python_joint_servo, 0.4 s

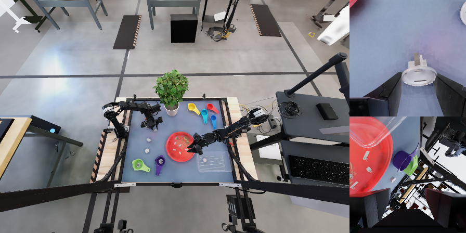R joints 20 83 28 33 0 57, -140 -83 141, -32 87 -38, -61 11 78, 51. L joints 31 101 50 -43 32 112, 56 191 32, -48 -24 -84, -21 96 -16, 32. Camera -301 19 1035, 43 0 -90, 0 -100 0
right.servo_j([0.350, 1.457, 0.487, 0.582, 0.001, 1.002])
right.gripper.move(0.051)
left.servo_j([0.535, 1.754, 0.868, -0.745, 0.552, 1.951])
left.gripper.move(0.032)

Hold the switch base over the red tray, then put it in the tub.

right.gripper.move(0.052)
left.servo_j([0.530, 1.717, 0.903, -0.816, 0.553, 1.943])
left.gripper.move(0.000)
